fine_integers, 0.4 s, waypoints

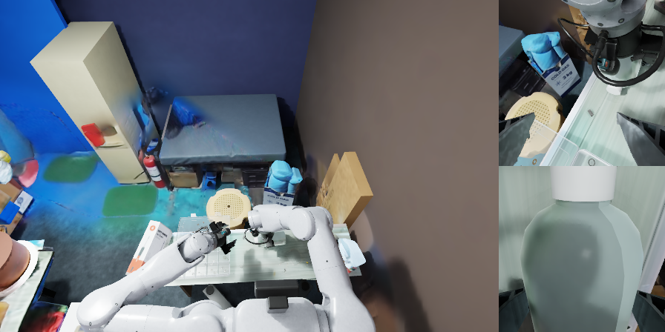R 419 -54 41, 2 -26 -97, 100 9 0, 70. L 382 144 204, 53 -49 -69, -82 -49 -28, 68. Camera -84 77 1257, 63 -2 -78, -4 -100 0
41866,-5402,4060,19841,21655,-2665,6961,38179,14358,20399,23290,-14996,11629,6824

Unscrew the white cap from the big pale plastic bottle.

41932,-5430,5184,20648,21733,-1438,5540,38801,12171,20840,22411,-16760,11284,6736
